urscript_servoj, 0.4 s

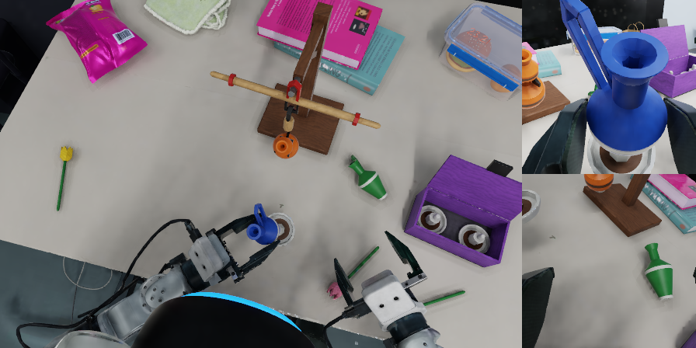R joints 29 -50 -6 -47 20 8 17, 224 -132 125, 78 56 -29, 63 -71 33, 79. L joints 12 39 -30 -39 -17 -5 -2, 216 18 130, 72 -69 6, -69 -73 -2, 42. Camera 88 -9 693, 36 9 -93, 25 -97 0
servoj([0.4983, -0.8702, -0.1007, -0.8244, 0.3509, 0.1445, 0.2925]) # right
rq_move(13) # right
servoj([0.2128, 0.6846, -0.5225, -0.6792, -0.2952, -0.0942, -0.0354]) # left
rq_move(127) # left

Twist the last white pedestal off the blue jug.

servoj([0.4158, -0.8137, 0.1979, -0.7509, 0.0880, -0.0185, 0.2553]) # right
rq_move(11) # right
rq_move(170) # left
